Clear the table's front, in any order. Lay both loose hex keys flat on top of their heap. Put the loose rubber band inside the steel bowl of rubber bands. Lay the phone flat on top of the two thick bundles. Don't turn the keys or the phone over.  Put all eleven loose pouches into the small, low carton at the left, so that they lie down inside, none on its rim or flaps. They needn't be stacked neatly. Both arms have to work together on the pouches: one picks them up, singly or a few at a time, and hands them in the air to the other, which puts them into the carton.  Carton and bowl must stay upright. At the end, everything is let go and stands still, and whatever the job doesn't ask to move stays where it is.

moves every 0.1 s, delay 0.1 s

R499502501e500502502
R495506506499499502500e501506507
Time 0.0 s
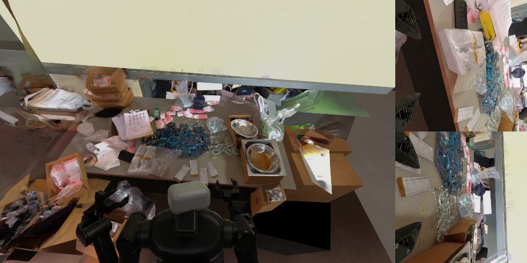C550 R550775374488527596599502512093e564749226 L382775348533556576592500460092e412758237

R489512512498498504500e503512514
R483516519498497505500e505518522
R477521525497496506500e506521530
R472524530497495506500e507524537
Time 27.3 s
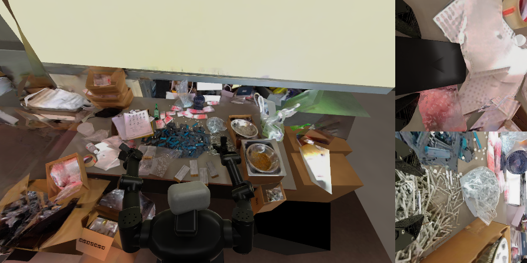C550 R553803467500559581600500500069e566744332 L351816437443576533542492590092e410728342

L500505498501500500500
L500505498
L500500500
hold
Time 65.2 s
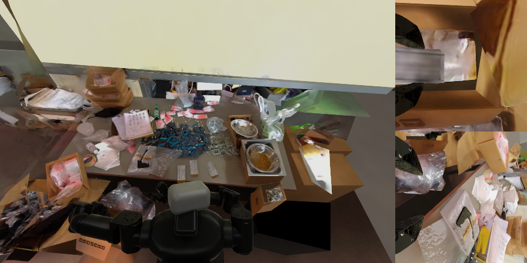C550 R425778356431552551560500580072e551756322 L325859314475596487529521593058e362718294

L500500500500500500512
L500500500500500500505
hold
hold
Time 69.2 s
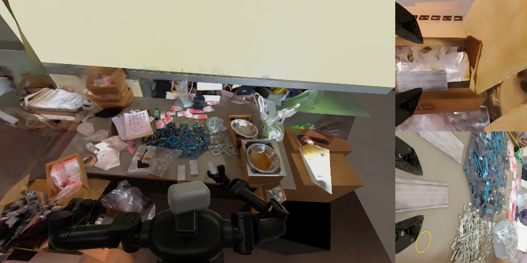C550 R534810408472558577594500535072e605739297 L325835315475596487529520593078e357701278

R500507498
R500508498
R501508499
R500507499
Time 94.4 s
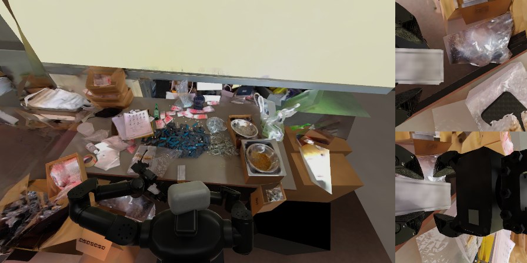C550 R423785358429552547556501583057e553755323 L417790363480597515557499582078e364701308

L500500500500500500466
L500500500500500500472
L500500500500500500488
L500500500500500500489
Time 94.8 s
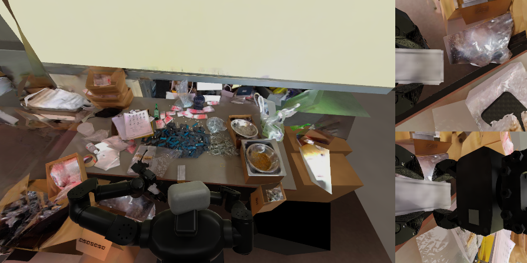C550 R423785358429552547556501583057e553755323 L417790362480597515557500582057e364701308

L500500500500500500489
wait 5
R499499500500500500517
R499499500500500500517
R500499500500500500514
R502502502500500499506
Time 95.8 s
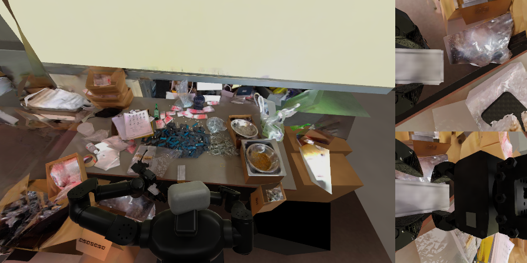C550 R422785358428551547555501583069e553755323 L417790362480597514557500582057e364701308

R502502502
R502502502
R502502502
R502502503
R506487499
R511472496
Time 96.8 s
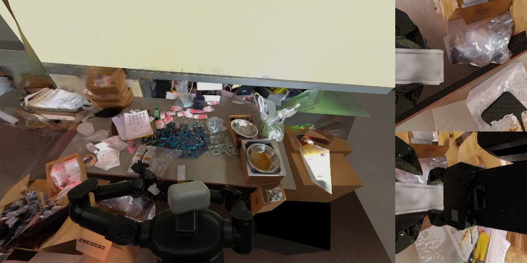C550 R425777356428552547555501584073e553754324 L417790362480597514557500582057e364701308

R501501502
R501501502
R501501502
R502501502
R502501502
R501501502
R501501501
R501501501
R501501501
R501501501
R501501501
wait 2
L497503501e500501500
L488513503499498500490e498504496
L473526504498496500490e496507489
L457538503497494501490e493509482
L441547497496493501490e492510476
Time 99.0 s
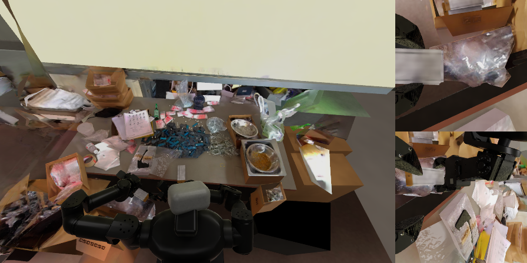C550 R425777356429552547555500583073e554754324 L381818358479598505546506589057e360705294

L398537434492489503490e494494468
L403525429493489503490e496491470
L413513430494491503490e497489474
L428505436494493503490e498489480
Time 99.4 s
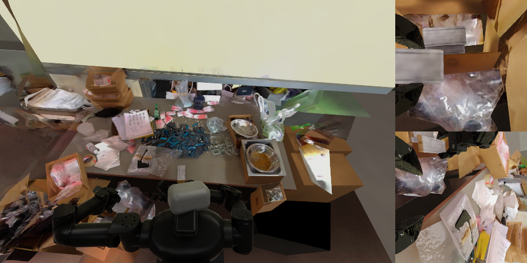C550 R425778356429552547555500583073e554754324 L344831333477597493534515593057e358703282

L446499449496494502490e499491486
L468497470498496501490e500494492
L486498487e500497497
L498500498
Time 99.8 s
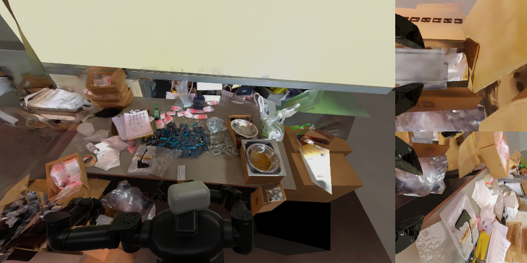C550 R425778356429552547555500583073e554754324 L325831316475596487527520594057e357700276

hold
hold
hold
L501508500e500505506
L501529498499499499490e502516519
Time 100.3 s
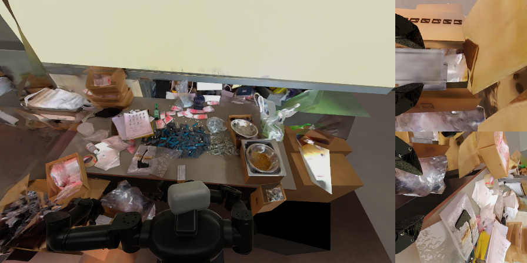C550 R425778356429552547555500583073e554754324 L325832316475596487527520594057e357701277

L501551496e505531534
L499561493e510540539
L498555493e513539534
L496536494499501502490e511527523
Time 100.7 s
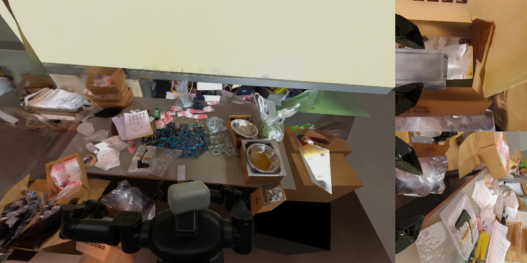C550 R425778356429552547555500583073e554754324 L325851316477596487526519595057e359711288

L497515496e505511509
L497503497
L498500500
hold
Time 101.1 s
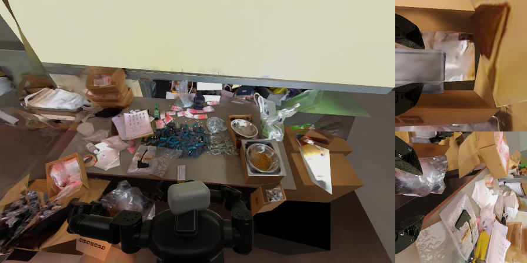C550 R425778356429552547555500583073e554754324 L325857315475596486527520594057e362717293

hold
hold
L500500500500500500514
L500500500500500500514
L500500500500500500512
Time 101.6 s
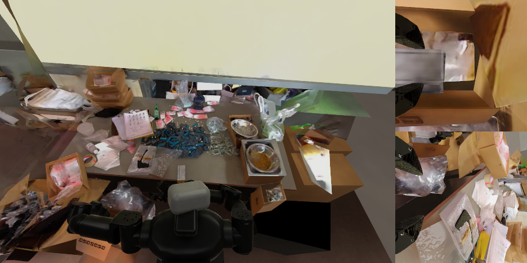C550 R425778356429552547555500583073e554754324 L324857315475596486527520594061e362717293

L500500500500500500506
hold
hold
hold
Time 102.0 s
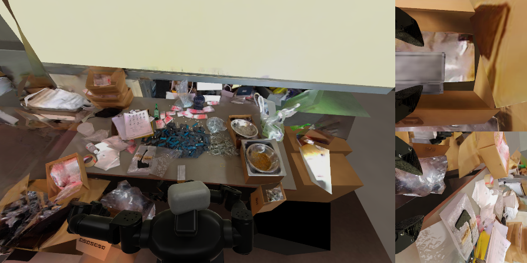C550 R425778356429552547555500583073e554754324 L324857314475596486527520594070e361715292

hold
L500475500500500500508
L500451501500500500508
L498438506501499501507
L502439509
L504464509
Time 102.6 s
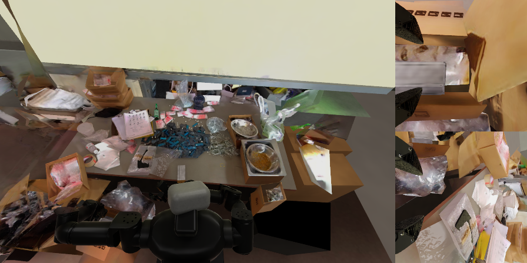C550 R425778356429552547555500583073e554754324 L324839314474595485527522594078e358705282

L500487505
hold
hold
hold
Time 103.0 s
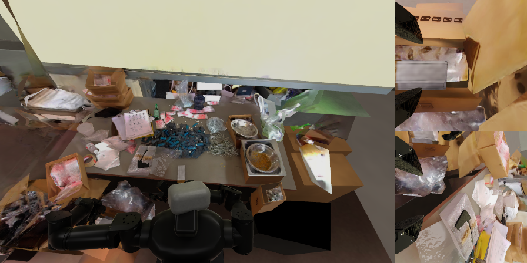C550 R425778356429552547555500583073e553754324 L325833316475596486527521594078e357701277

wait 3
R504504515500506501500e500504496
R519516551498522503500e498511486
R546537585496540503500e495519475
R577561592495551500500e494523467
R599576572494552496500e493522463
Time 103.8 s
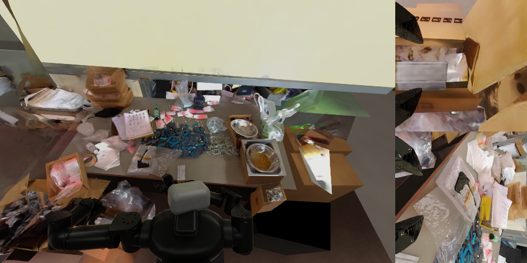C550 R439786382451551571584504555073e553759318 L325833316475596486527521594078e357701277

R598575540493543494500e494519466
R568553515495528495500e496512476
R528524502497511498500e498505489
R503505498
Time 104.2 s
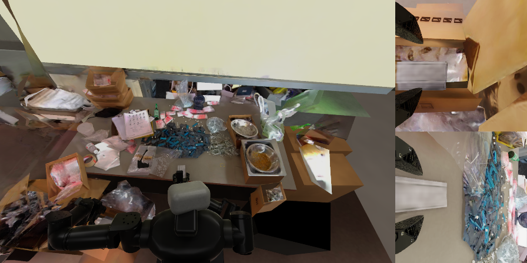C550 R472810398496557582600500506073e551765308 L325833316475596486527521594078e357701277

R498499499
R497500499
R498500499
R498500499
R498501499
R498500498
R498500498
R498500499
R498500499
R498500499
R498500499
R498500498
R499501499
hold
R498503500
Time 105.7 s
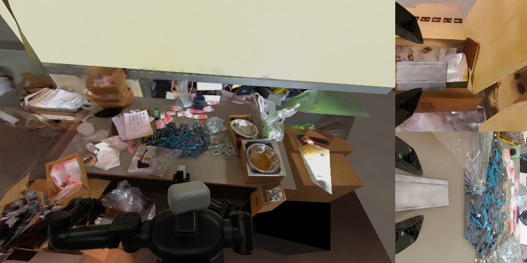C550 R472810398496558582600500505073e551765307 L325833316475596486527521594078e357701277

R497506500
R497506500
R498507499
R499507499e504497506
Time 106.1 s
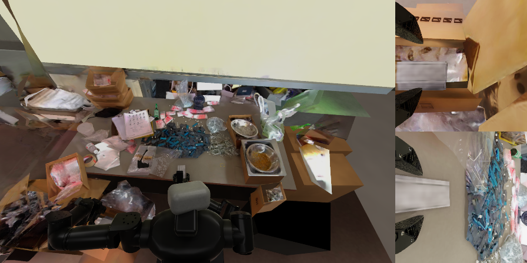C550 R471812399496558582600500505073e550765307 L325833316475596486527521594078e357701277

R499507499e505497507
R500506501
R500506500
R499506500
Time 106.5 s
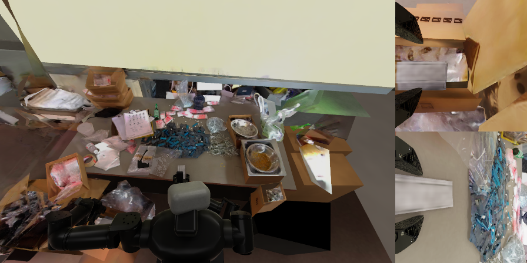C550 R471814399496558581600500505073e550764309 L325833316475596486527521594078e357701277

R499507499
R500509498e503498504
R500500500500500500500
R500500500500500500500
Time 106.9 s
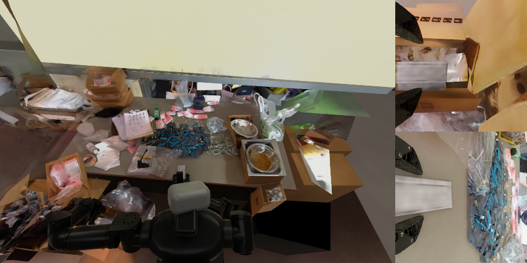C550 R470814399496557582600501504074e550764309 L325833316475596486527521594078e357701277

hold
hold
R500501499500500500470
R500501499500500500470
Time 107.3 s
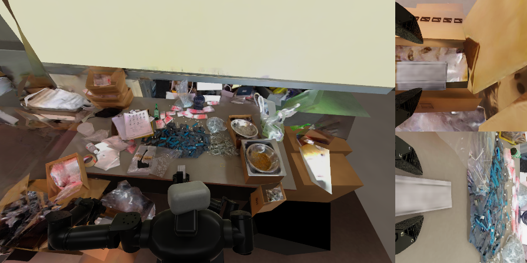C550 R471814400496557582600501504071e550764310 L325833316475596486527521594078e357701277

R500502498500500500476
R499504498499499500487
R500503498499499500487
R500503498499499499487
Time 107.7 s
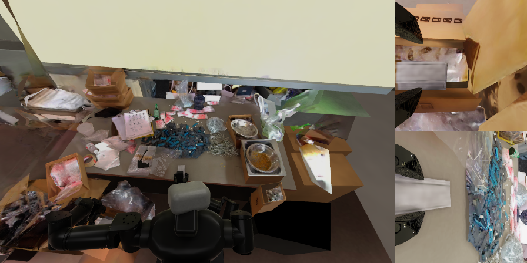C550 R471814400496556583600502504057e550763310 L325833316475596486527521594078e357701277

R500481498
R500458498
R499463503
R499481505502501502490
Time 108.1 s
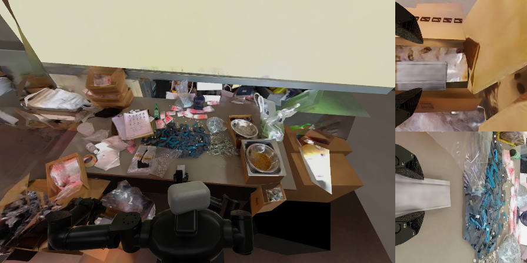C550 R470806399496558582600500505057e552763312 L325833316475596486527521594078e357701277

R501498501
hold
hold
hold
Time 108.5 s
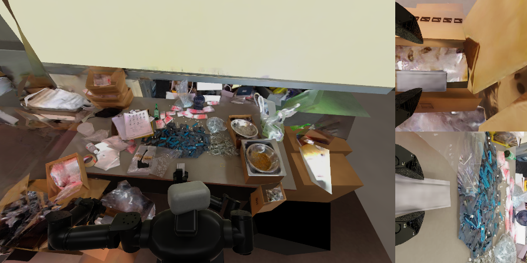C550 R470804399496557582600501505057e552762313 L325833316475596486527521594078e357701277

hold
L505501505e500501501
L519502519502502499500e500503505
L541502539503504498500e501506511
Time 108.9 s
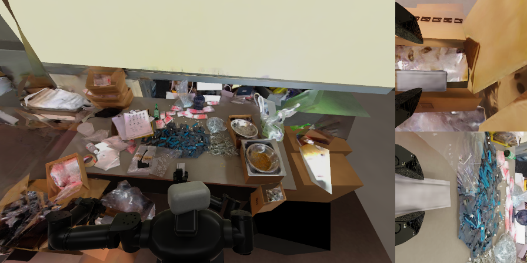C550 R470804399496557582600501504057e552762313 L326833317475596486527521594078e357701278

L562498556504507498500e502509518
L579490569506509497500e503510523
L592480572507510497500e504509527
L599469569507510497500e505507531
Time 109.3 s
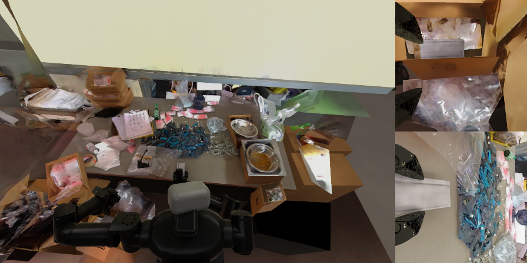C550 R470804399496557582600501504057e552762313 L350830339475597493535515592078e358704285

L604457561507510497500e507503534
L600448549508510498500e508499535
L593444533507510498500e509495533
L582444518506510498500e509493530
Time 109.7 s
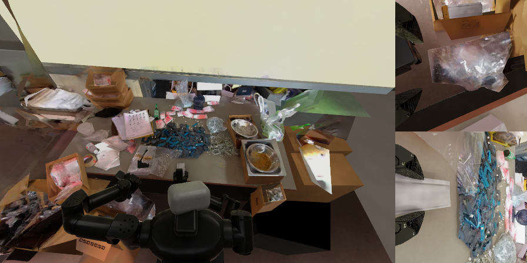C550 R470804399496557582600501504057e552762313 L388812360477597505546506589078e360705297

L568448508505509499500e509491527
L554457500504507500500e508491523
L539468497503505500500e507493517
L523481496502503499500e504495510
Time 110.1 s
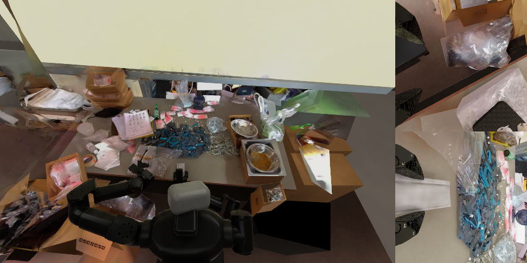C550 R470804399496557582600501504057e552762313 L413793363478597513555501584078e363702307

L510492499e501497503
L502498499
hold
hold
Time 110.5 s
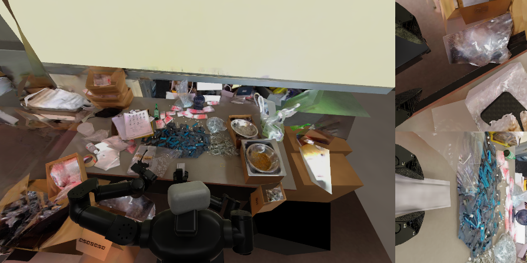C550 R470804399496557582600501504057e552762313 L417790363479597515556499583078e364701308

hold
R493499498501497500490e501500500
R474496493503488501490e501499502
R450494482504477502490e502497505
R435493470505470501490e502496507
R427495455504464501490e502495509
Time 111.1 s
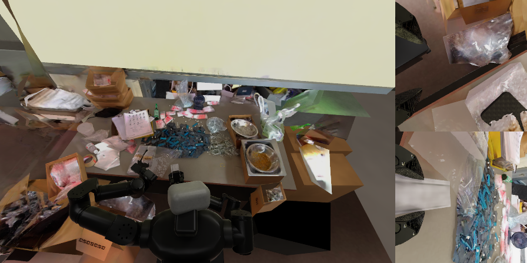C550 R456802394477553581597503526057e552762314 L417790363479597515556499583078e364701308

R429500441503462500490e503494509
R441505434502463499490e503494509
R454509433501467498490e503495507
R471510445500475497490e502496506
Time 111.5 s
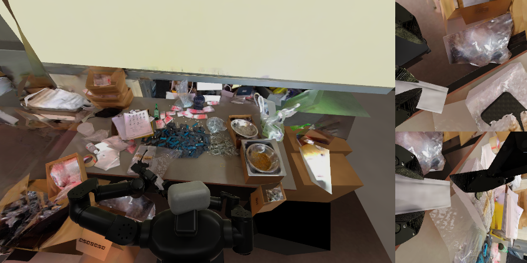C550 R429802370438550560570502571057e553760317 L417790362479597515556499583078e364701308

R484507464500484498490e501497504
R495503486500493499490e501498502
R500502497
hold
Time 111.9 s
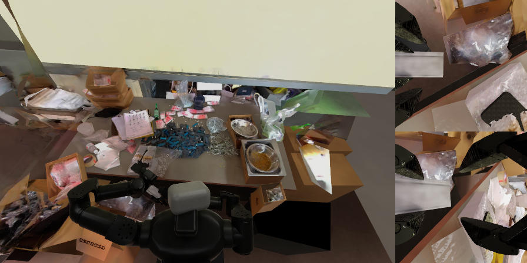C550 R423804358429552547556500583057e554759318 L417790362479597515556499583078e364701308

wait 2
R501484500
R502466501
R500457504
R500462504
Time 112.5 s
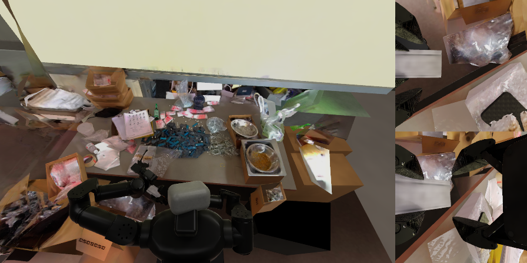C550 R423796358429553547555500583057e554757320 L417790362479597515556499583078e364701308

R500472502
R498475502
R499487501
R499494501
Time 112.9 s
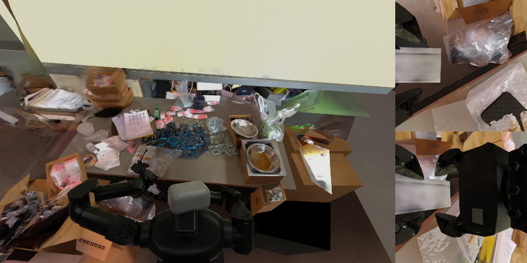C550 R423786358429552547555500583057e553755323 L417790362479597515556499583078e364701308

hold
hold
L500500500500500500466
L500500500500500500466
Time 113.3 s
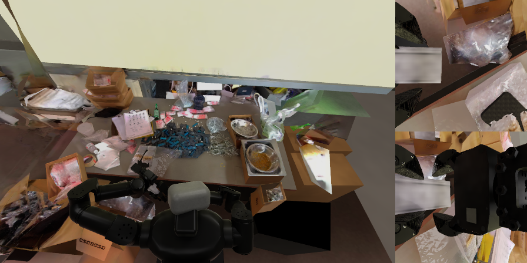C550 R423785359429552547555500583057e553755323 L417790362479597515556499583076e364701308

L500500500500500500472
L500500500500500500487
L500500500500500500489
L500501500500500500489
L500501500500500500489
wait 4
R500500500500500500516
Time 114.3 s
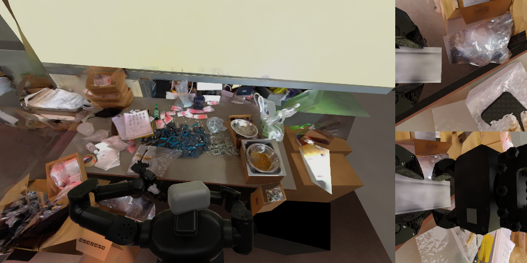C550 R423785358429552547555500583057e553755323 L417790362480597515556499583057e364701308

R500500500500500500516
R500500500500500500514
R500500499500500500506
hold
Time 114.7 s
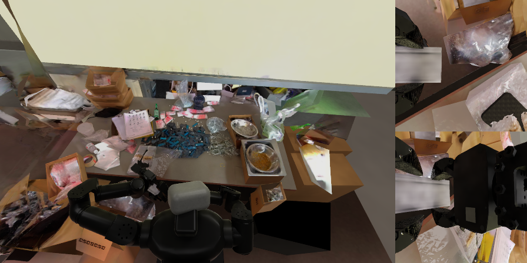C550 R423785359429552547555500583072e553755323 L417790362480597515556499583057e364701308

hold
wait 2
R504486496
R509471493
R506475497
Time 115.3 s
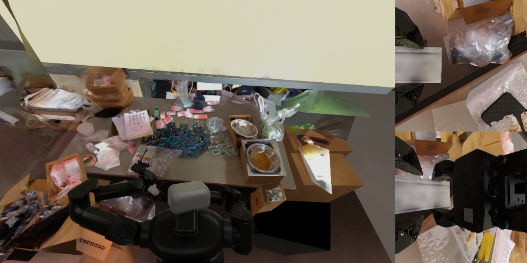C550 R425782357429553547555500583072e553755323 L417790362480597515556499583057e364701308

R502490502
hold
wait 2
L497503501e500501500
L487512504499499500490e498503495
